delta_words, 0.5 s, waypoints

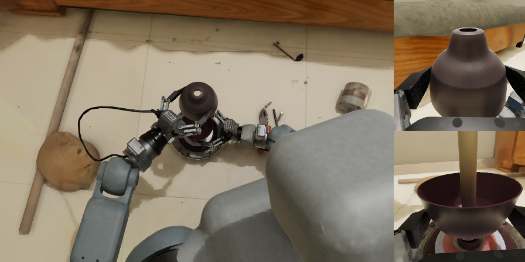R -7 1243 330, -98 11 18, 18 0 98, 95. L 2 949 333, 67 11 73, 74 -1 -67, 92. Camera 1364, 0 97 25, 100 0 0

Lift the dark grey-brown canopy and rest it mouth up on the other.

R up 7 away 1 tipaway 0 close 17 L right 0 close 15
